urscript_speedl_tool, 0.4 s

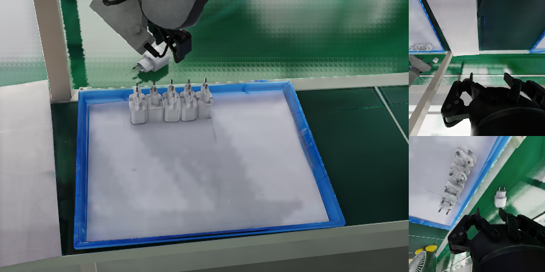R -21 621 830, 17 95 28, -66 -10 75, 58. L -496 302 519, -8 87 49, -99 0 -16, 87. Camera 706, 6 72 69, 100 -8 0

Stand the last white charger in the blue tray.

speedl(in_tool([0.001, 0.076, 0.060, 0.06, -0.21, -0.23]), a=5) # right
rq_move(86) # right
speedl(in_tool([0.000, 0.000, 0.000, 0.00, 0.00, 0.00]), a=5) # left
rq_move(0) # left
